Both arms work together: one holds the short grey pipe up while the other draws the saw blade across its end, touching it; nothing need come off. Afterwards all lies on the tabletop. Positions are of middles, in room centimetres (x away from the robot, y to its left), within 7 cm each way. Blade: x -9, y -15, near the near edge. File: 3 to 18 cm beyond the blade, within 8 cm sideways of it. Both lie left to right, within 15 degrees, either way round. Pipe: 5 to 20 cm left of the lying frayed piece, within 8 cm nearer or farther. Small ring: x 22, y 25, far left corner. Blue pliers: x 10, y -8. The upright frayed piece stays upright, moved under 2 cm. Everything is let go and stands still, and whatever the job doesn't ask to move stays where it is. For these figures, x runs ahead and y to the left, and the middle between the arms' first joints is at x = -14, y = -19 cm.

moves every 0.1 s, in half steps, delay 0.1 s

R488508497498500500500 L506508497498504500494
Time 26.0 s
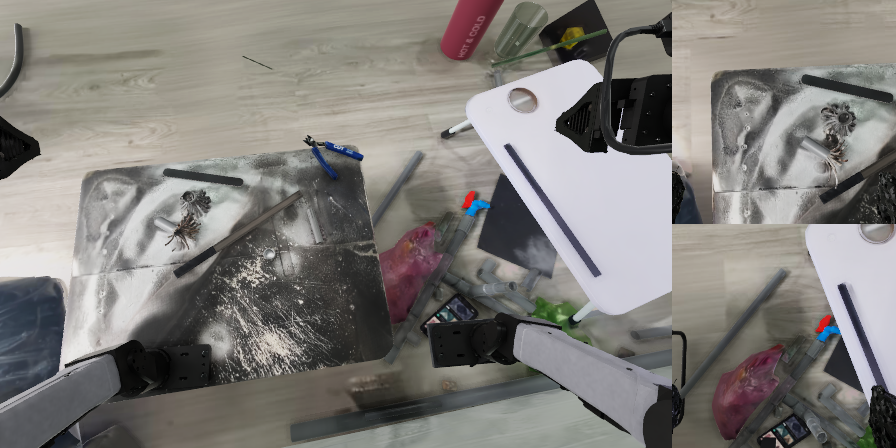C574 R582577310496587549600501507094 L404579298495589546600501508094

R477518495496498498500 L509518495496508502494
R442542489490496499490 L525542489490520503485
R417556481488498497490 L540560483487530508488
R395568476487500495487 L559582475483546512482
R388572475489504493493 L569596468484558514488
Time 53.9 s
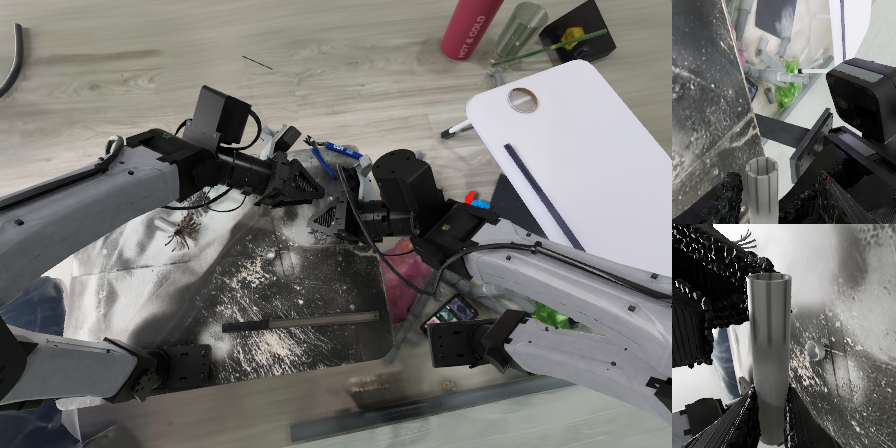C574 R492625290416553509553585494014 L496623302585552491551414495038

L499516494499498506500
L500508498
L498504498
hold
hold
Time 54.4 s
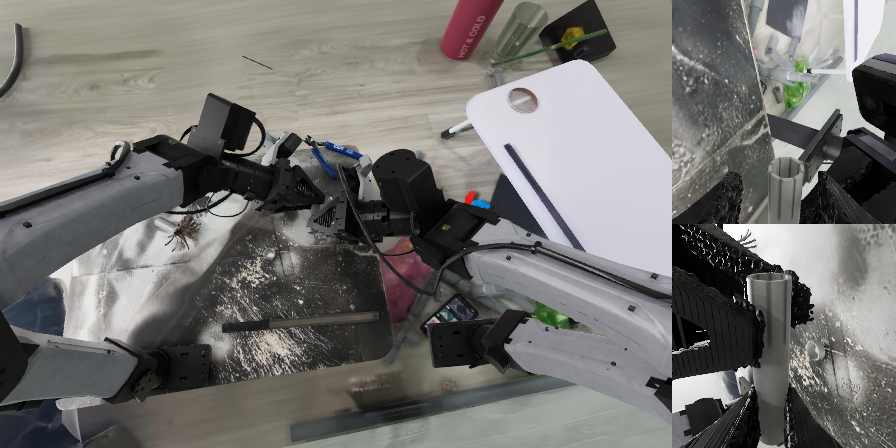C574 R492625290416553509553585494014 L496626300583554491554416496038

hold
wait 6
L504496500500500498490
L506494499500500498490
L506494499500500498466
L504494500500500498471
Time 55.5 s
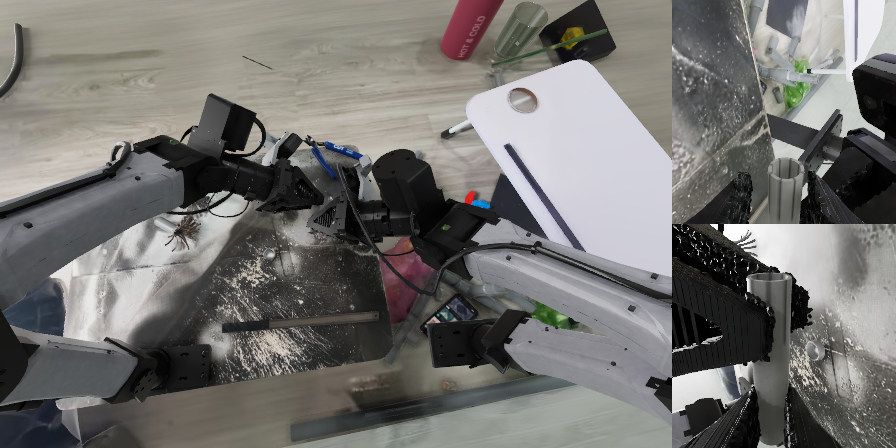C574 R492625290416553509553585494014 L496626300584554491554416496021

L500496500500500500488
L500496502498500500488
L500496502498500500488
L500496502
L500496502
R498500500500500500529 L500496502
R498500500500500500529 L500496502
R498500502500500500523 L500496502
L500494502
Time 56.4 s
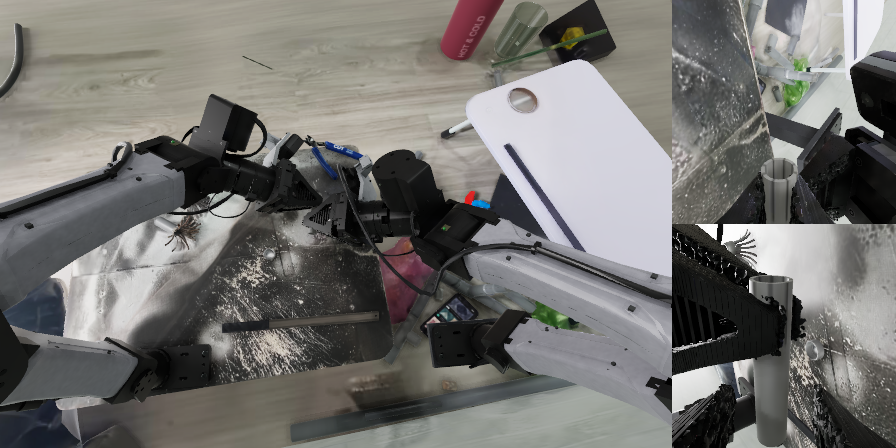C574 R492625290416553509553585493041 L496626300584554491554416496013

L500494504
L500496502
hold
hold
R506494501 L494500501
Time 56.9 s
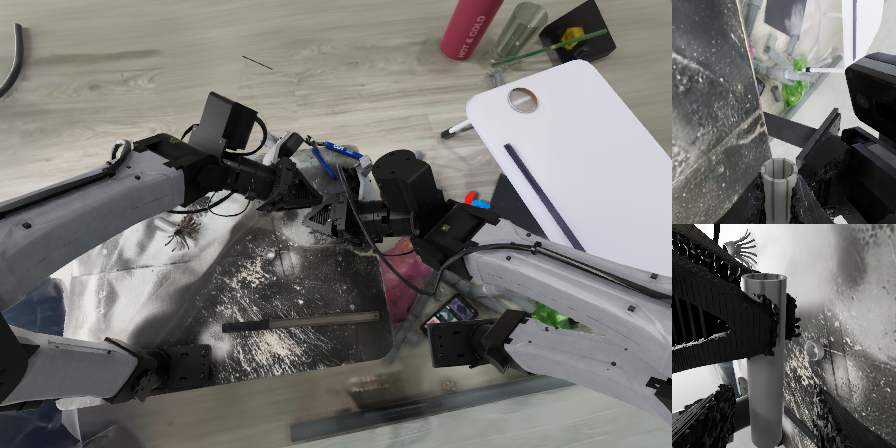C574 R492625290416553509553585493041 L496625300584554491554416496013

R514490498 L488500501
R529484505499496494500 L466496502502500502490
R543480509500492486500 L448494502502502504490
R553488526502484470500 L412486502503502512490
R552494532503474457500 L387478497506502517490
R550516545503462439500 L361472486509506529490
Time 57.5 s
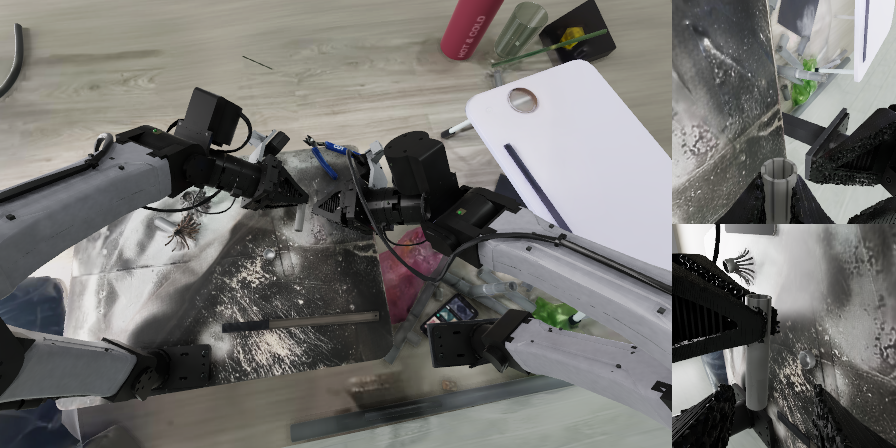C574 R497621297419558512558581498041 L488626302581558491558418499013

R552552546497458422500 L344470474511508539490
R560576547495456408495 L331470465510510549490
R570580544495454402495 L324476458509510555490
R578572543496454400494 L321494450505512560490
R584566545496456400500 L321506447501512562490
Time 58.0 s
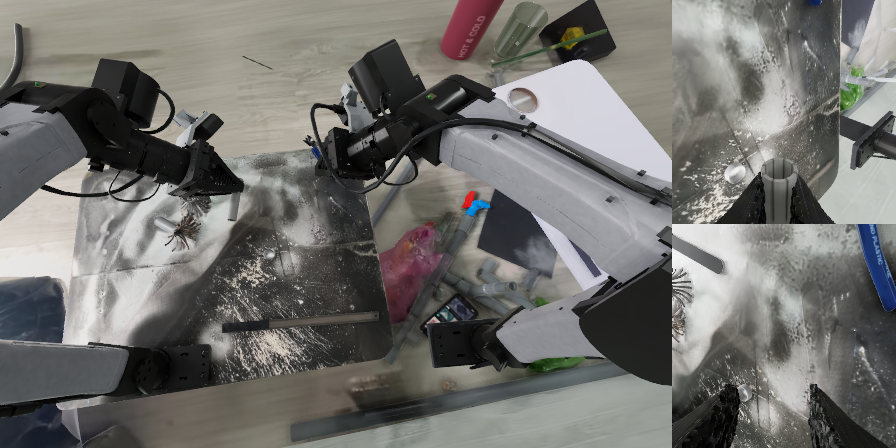C574 R498623318450587505585547524036 L455621304564577498576436496013

R586560532493460406500 L323524448499512563490
R583554520492464412500 L325534450501512562490
R578544499488474429500 L325548454501512562490
R569536486485480441500 L328560456501512562490
R555526469483486458500 L334572455499512563490
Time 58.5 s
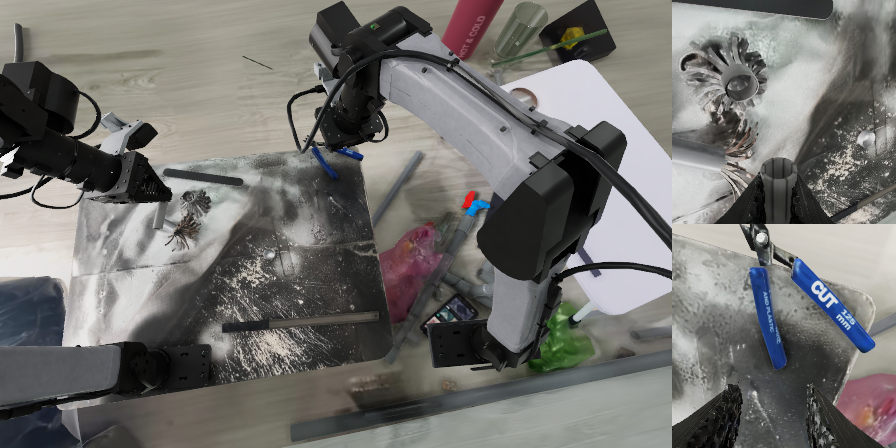C574 R505629331484598507591512539035 L426626301538592499592462495013

R540520465482490470500 L339578463501512560490
R532520460481492476500 L356578475505512556490
R524520463482494480500 L373580481504512550490
R520518465484496484500 L406578485503510540490
R518520466484496484500 L430576488500508530490
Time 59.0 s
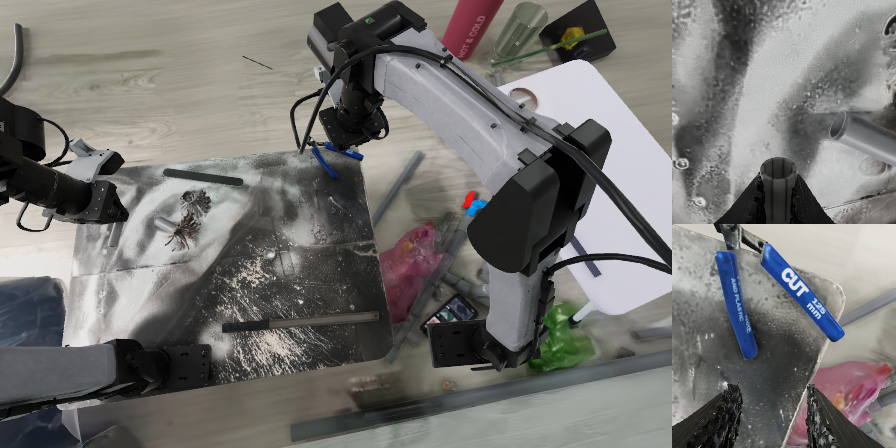C574 R509629331493600506591504542035 L401640296511599500599489493013

R518518468484496486500 L454566489498506520490
R517514474486498487500 L469554490496506515490
R516506480491500491500 L478538486497504512490
R511498489496500496500 L482528484495502511490
R505496493 L486524480493502507490
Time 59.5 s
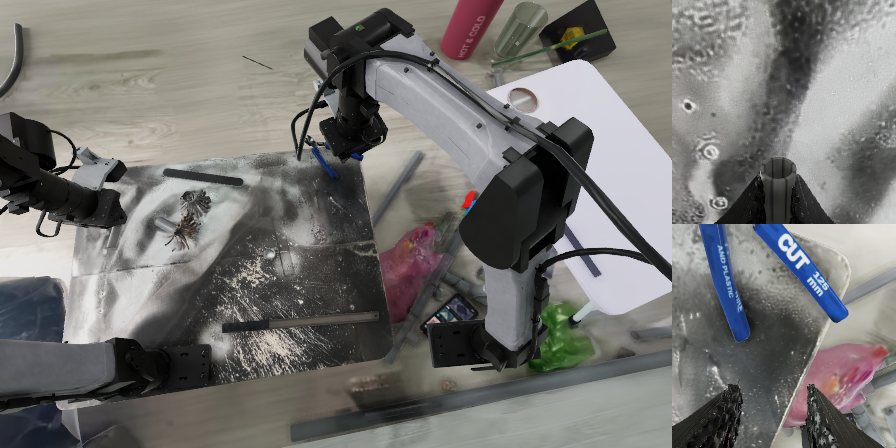C574 R511632328499600500590501544035 L395648297503600503600497490013

R502496498 L487520477493502507490
R500496500 L489520477491502507490
R500496500 L489518475491500507490
R500496500 L489518475491500505490
R500496500 L491516477493500505490
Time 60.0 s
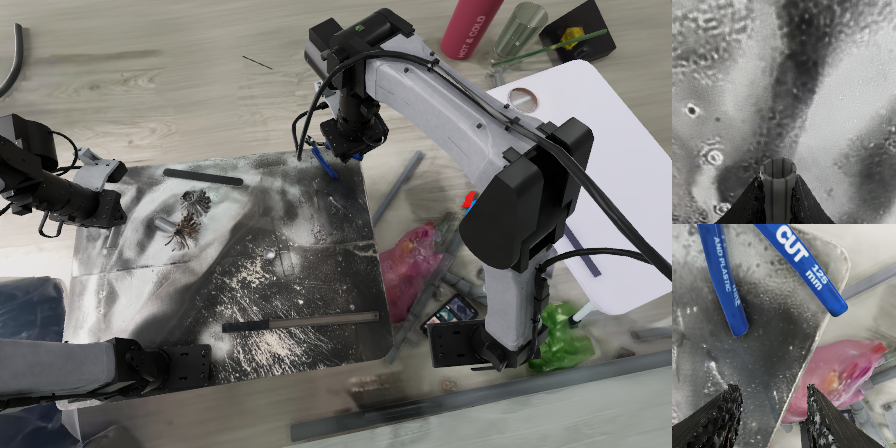C574 R511632327500600499590500544035 L394649297501600502599499490013

R500496500 L494510485494500503490
R500496500 L497504492
hold
hold
hold
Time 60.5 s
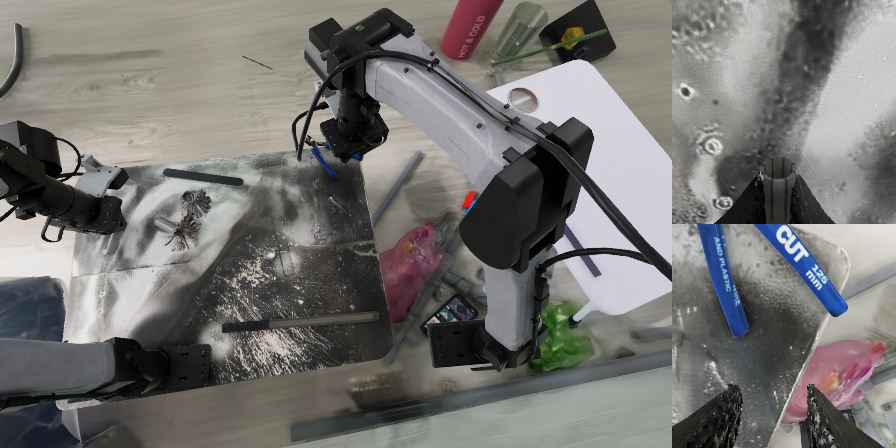C574 R511632327500600499590500544035 L393650294500600499599500490013

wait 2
L500500500500500500518
L500500500500500500518
R498496500 L500500500500500500515
R498494502
R498496502 L500490500
R498496502 L500480500
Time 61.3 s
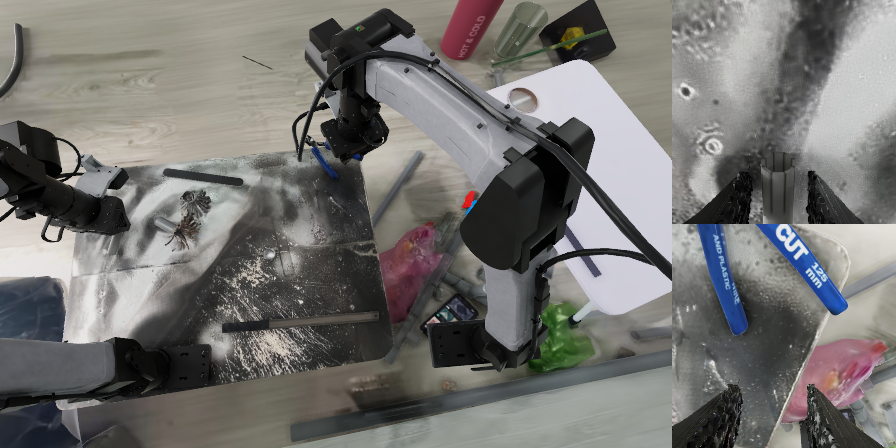C574 R511632327500600499590500544035 L393650294500600499599500490029

L500458500500506500500
L502436500500510500500
L503416506502526500500
L505404505504542500500
L523410511504562500500
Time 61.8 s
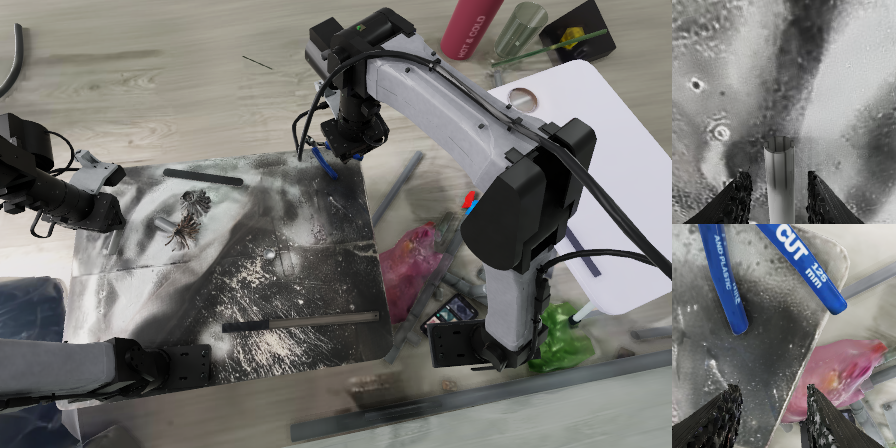C574 R511632327500600499590500544035 L393646295500600498599500483029

L542422515502578500500
L570436530502588500500
L594444543502596500500
L607450556502596500505
L611460557500594500505
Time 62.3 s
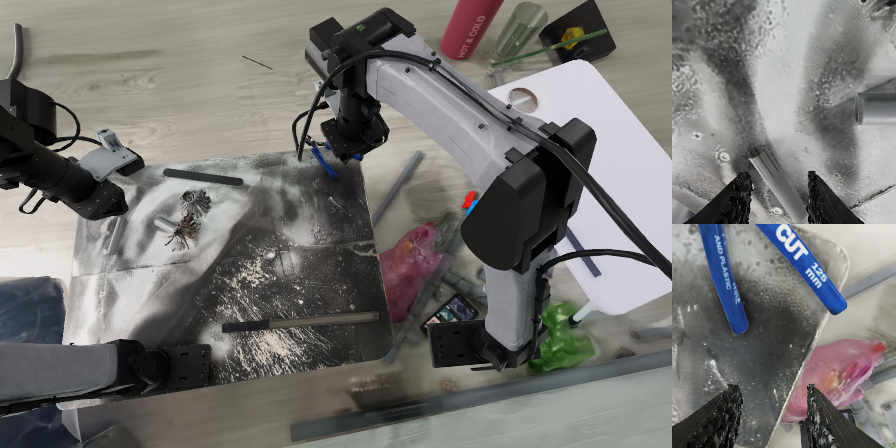C574 R511632327500600499590500544035 L404635303499600501576502435031

L611480557496594498505
L611496553494592499500
L609508552496592500500
L609514554498592500500
L598514549498584500500
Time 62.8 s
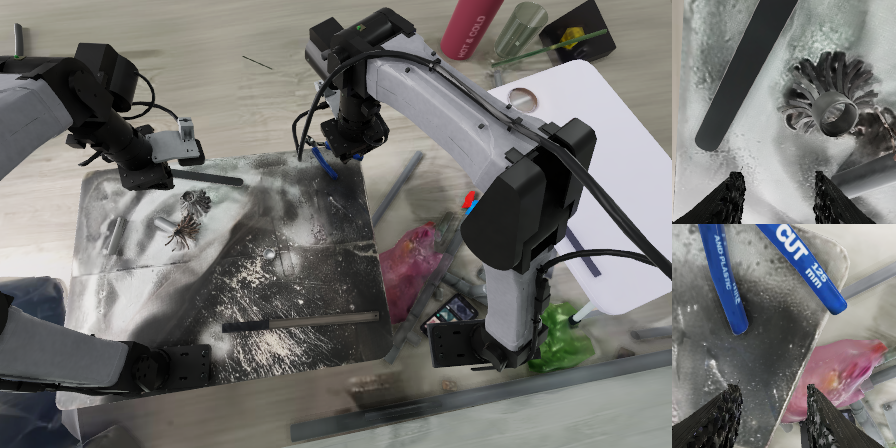C574 R511632327500600499590500544035 L424635315499600500532500405036

L588512550500576500500
L565504537502558500500
L547498527502544498500
L530492515502528498500
L520490512502516500500
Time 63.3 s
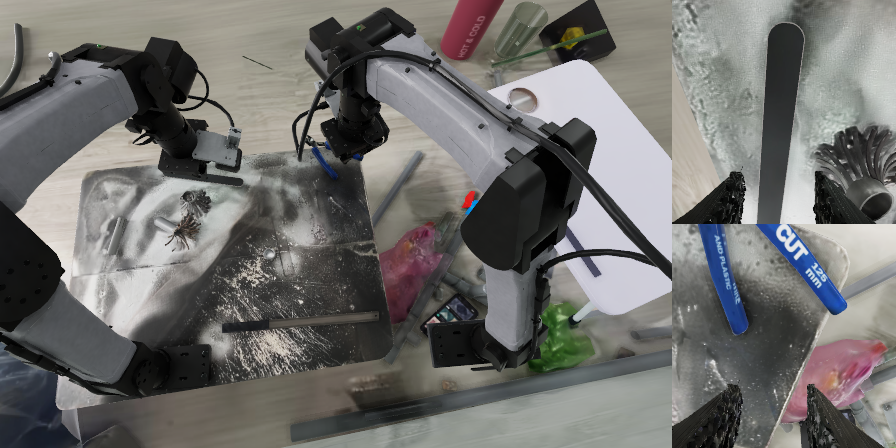C574 R511632327500600499590500544035 L436640322499600499494499400036

L517490504500510500500
L517490504500508500500
L516490502500506500500
L516490502
L514490498
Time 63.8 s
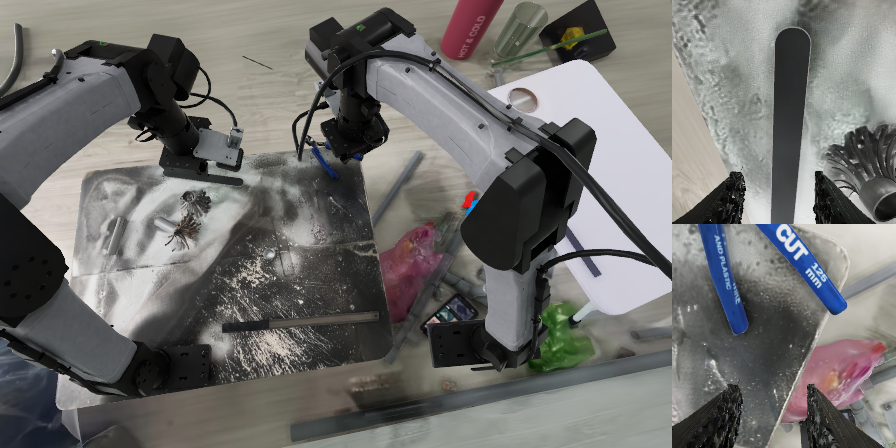C574 R511632327500600499590500544035 L438639324499600501489501401036

L507494495
L501500494
L497502494
hold
hold
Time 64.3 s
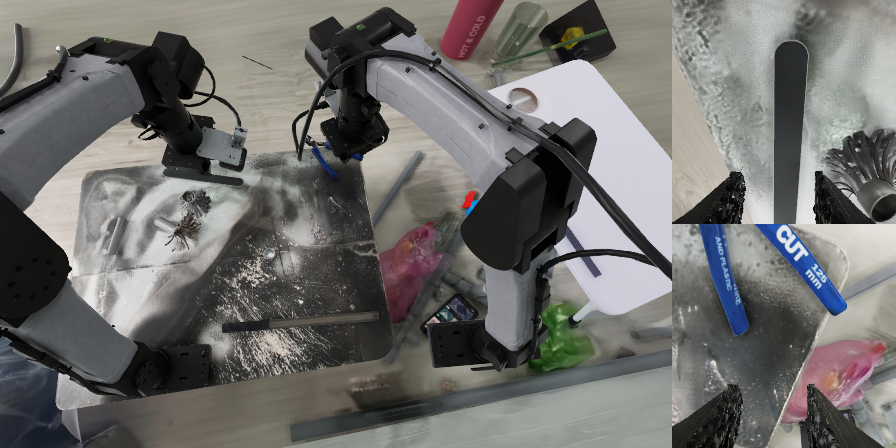C574 R511632327500600499590500544035 L439638323499600500488500401036

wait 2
L500506500
L500512498
L498528496500500498505
L497544494500500498505
L497558492
L498564496
L498558502
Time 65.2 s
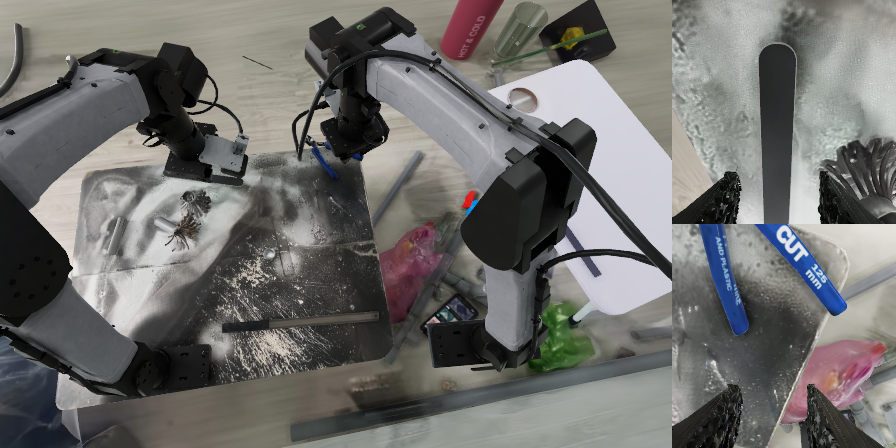C574 R511632327500600499590500544035 L438644321499600498488497401040

L501552506
L501542508506500497500
L501534506506500497500
L498528504
L498524502
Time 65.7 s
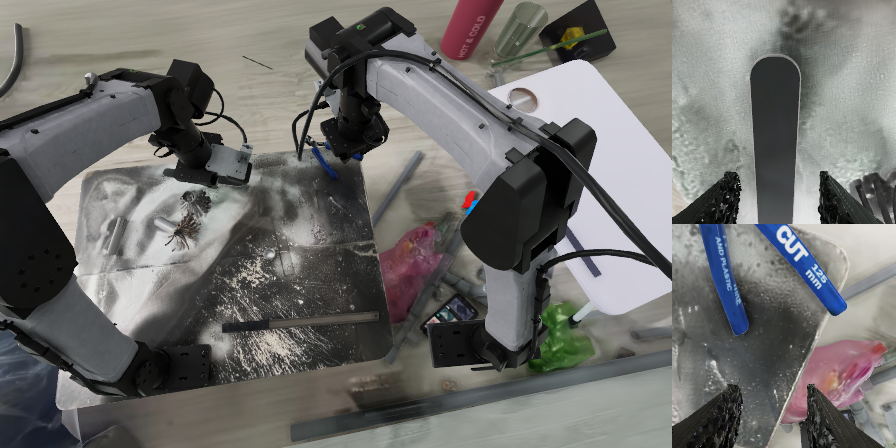C574 R511632327500600499590500544035 L439649322499600499487499401040

L498520500
L498520498
L498518498
L498518496
L498518496
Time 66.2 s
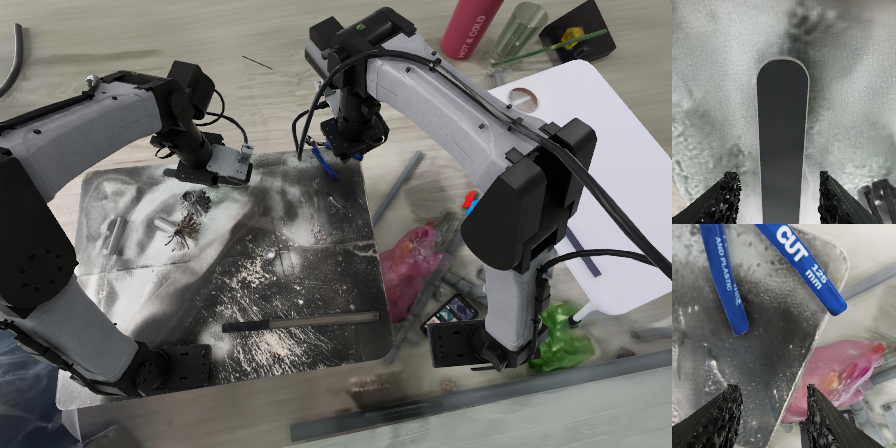C574 R511632327500600499590500544035 L439650322499600500487500401040

L498514496
L500508500
L502508500
L502508500
L502508500
L500508500
L500510498
L502508500
L502510500
L502508500
L502508500
L500506500500500500491
L500504500500500500491
L500504496500500500464
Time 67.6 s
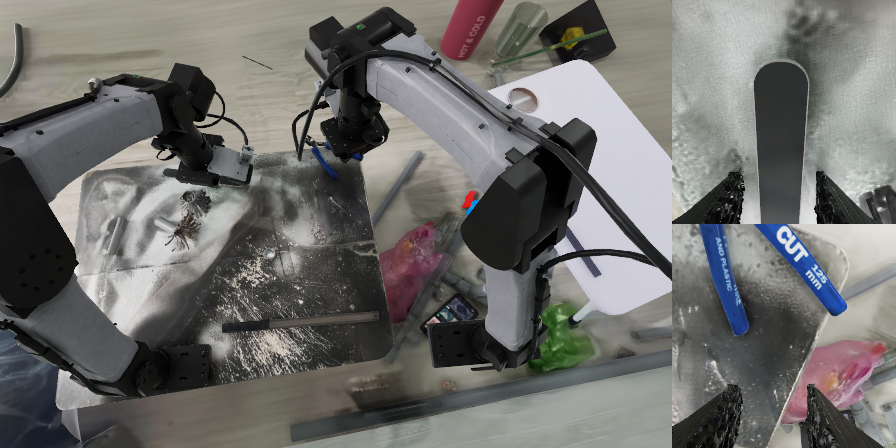C574 R511632327500600499590500544035 L439651322499600500487500401032

L500504496500500500468
L500506496498500500483
L500504496498500500483
L500504496498500500482
L500494496
L500482496
L500454496
L498426496498498500490
L503402494500496500490
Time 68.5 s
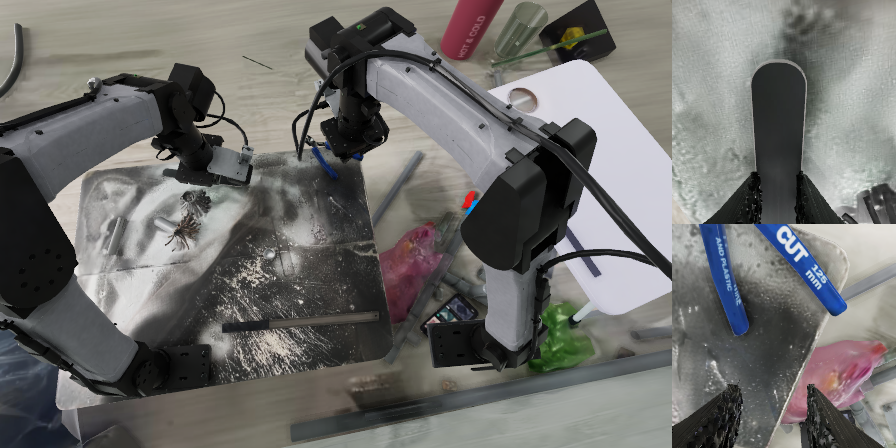C574 R511632327500600499590500544035 L439650322499600499487499401019

L511388489502494500490
L530376464502490498490
L548362446504488498490
L577362420506486497490
L592370405504484498490
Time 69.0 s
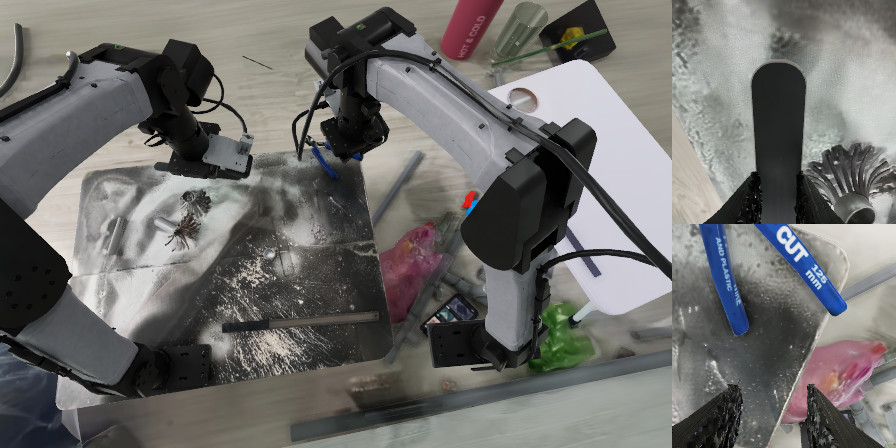C574 R511632327500600499590500544035 L445634317499600499489499401019

L602400387502482498490
L604430377500478498490
L606454371500476498490
L603468367498474498490
L600482374500472498490
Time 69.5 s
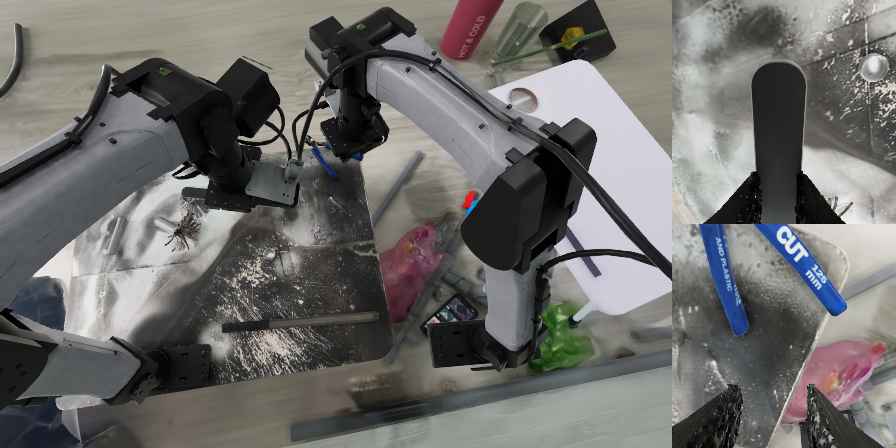C574 R511632327500600499590500544035 L467625298498600500490500401019

L597490380502470498490
L588518393502470496490
L586542409505470493490
L574570431507472491490
L572588447507474489490
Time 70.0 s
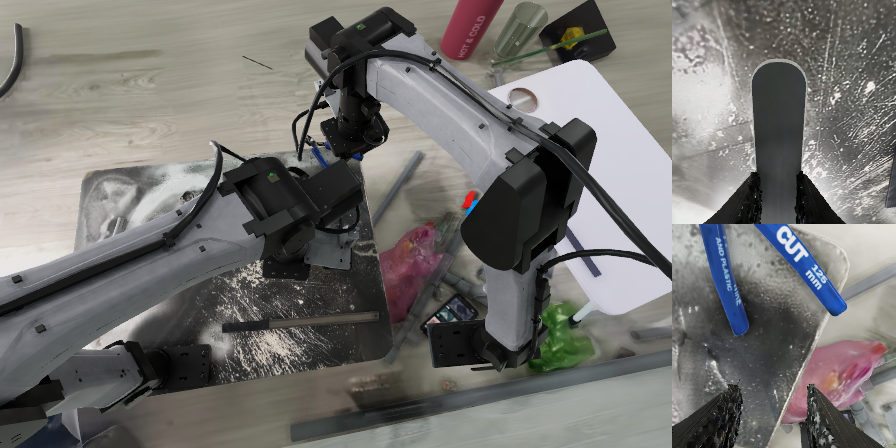C574 R511632327500600499590500544035 L485631274495600498497498400019

L557592471507476489490
L547586488505480489490
L536558502507484489490
L531538508507490487490
L525518507507492489490
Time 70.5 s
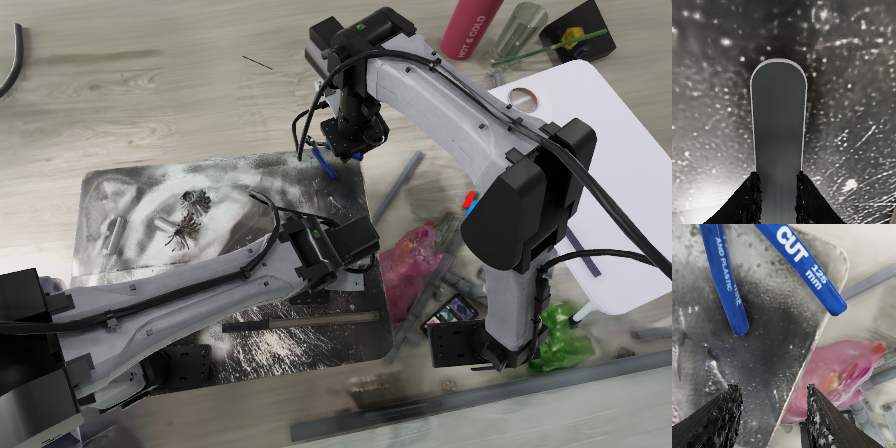C574 R511632327500600499590500544035 L491649268495600498505498400019

L519510504505494491490
L514502502503496494490
L512500501502496496490
L508498499
L508498499
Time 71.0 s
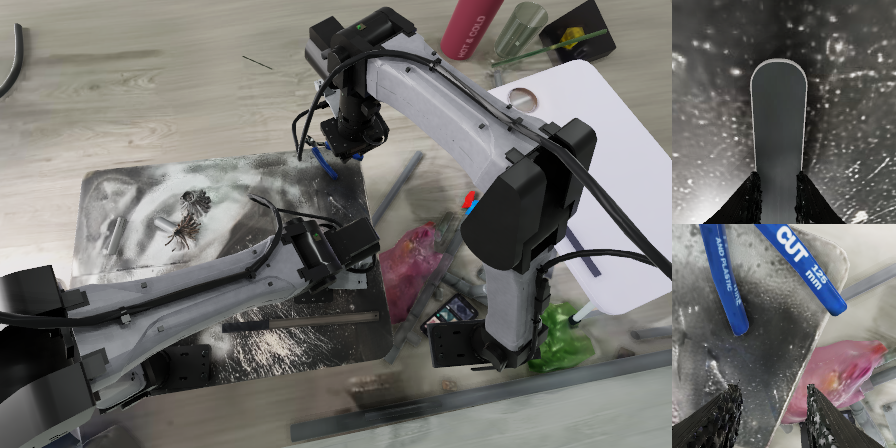C574 R511632327500600499590500544035 L493651269498600500506500400019

L508496499
L508496499
L508496499
L506496499
L504496500
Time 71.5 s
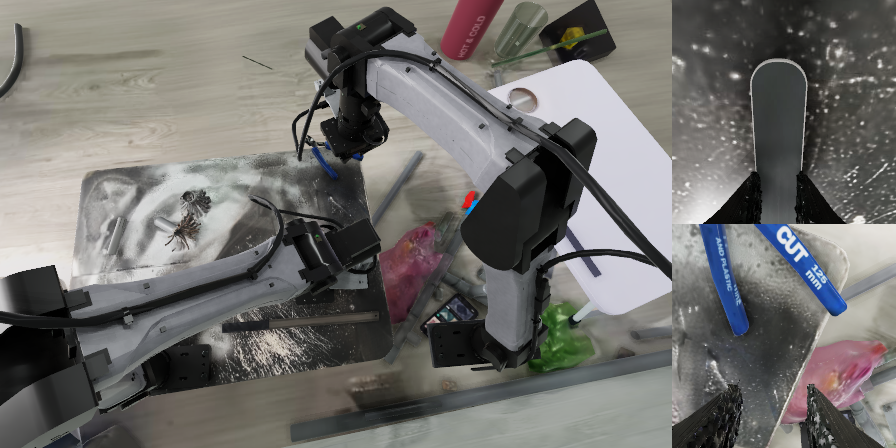C574 R511632327500600499590500544035 L493651269498600500508500400019

L504496500
L504496500
L502496500
L502496502
L502496502
L502496502
L502496502
L502496502
hold
L502496502502500498517
L502498502502500498517
L502498502500500498515
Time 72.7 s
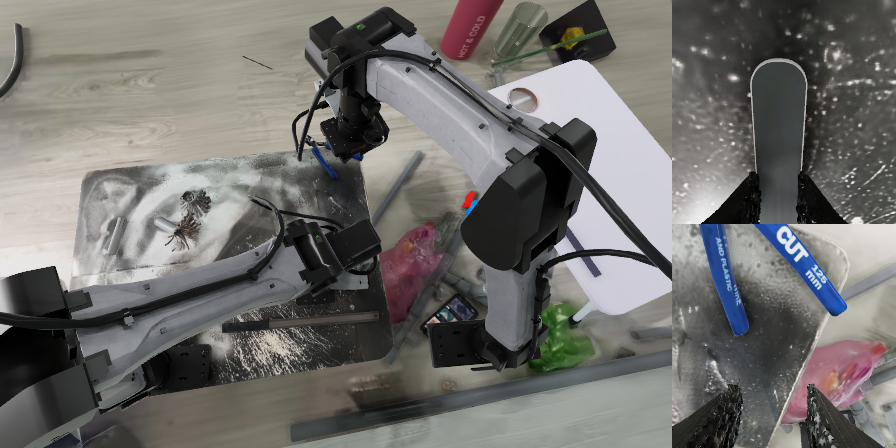C574 R511632327500600499590500544035 L493651268499600500508500400027

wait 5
R492506503500498500500 L500486500
R483510506500494500500 L500474500
R463520514500488500500 L500446500502496500500
R448534516498482498500 L500418500502492500500
R439552511493476495500 L486412504500478500500
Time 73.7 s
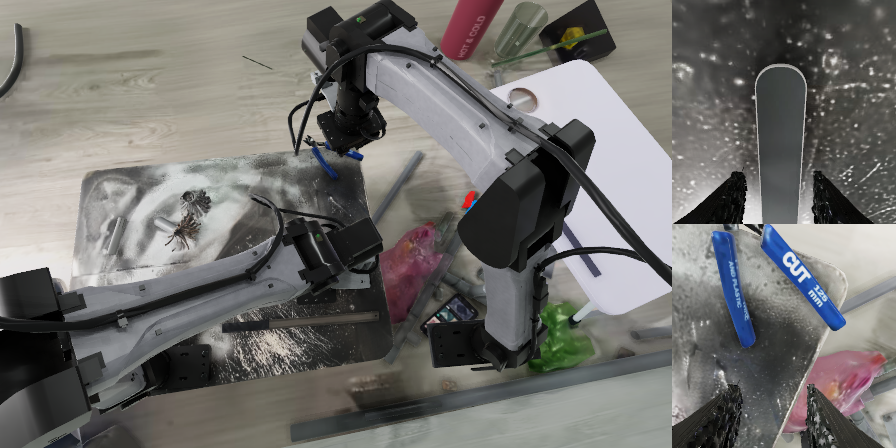C574 R507630331497600504589501545035 L494648269500600500508500400034

R442560501491474491500 L468420506498464504500
R461552491489478489500 L425454517495452509509
R478540484489482489500 L393478533493442509509
R497530478487488489500 L369496550495438509510
R507526477487492489500 L356510547493440509506
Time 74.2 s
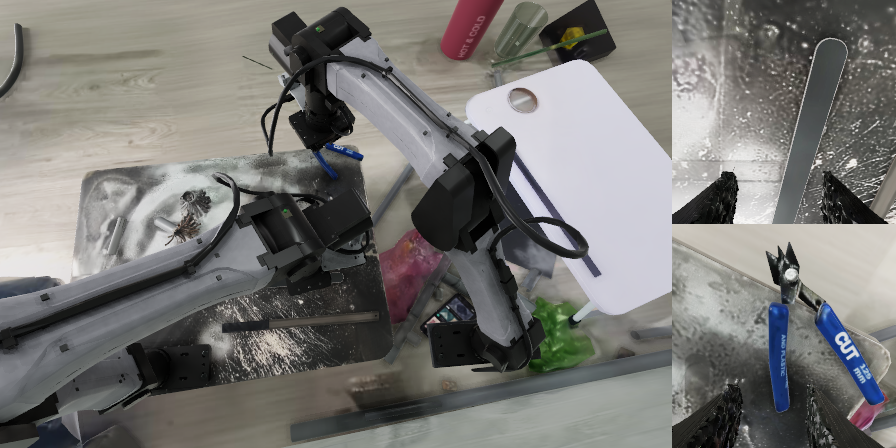C574 R496636335495600505583502555035 L488636275503600502531501405044

R511526477487494489500 L387514531495456509500
R509528477489496489500 L418512518495470507500
R510528479489496489500 L456508503496486504500
R510528479489496489500 L475506497498492504500
R506526481491496491500 L483506494498496504500
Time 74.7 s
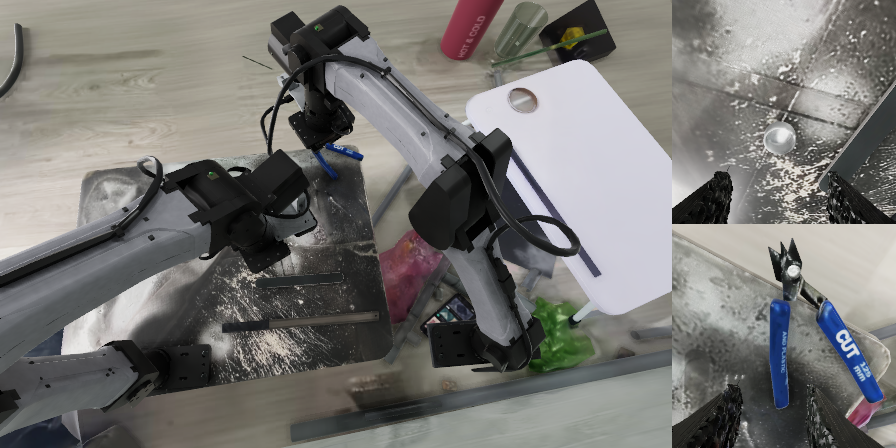C574 R496637334497600503582501557035 L471637282501600501553500415048

R504516485493498495500 L483504494
R501504492 L483504494
R502500496 L483504494
L485504496
L490502497
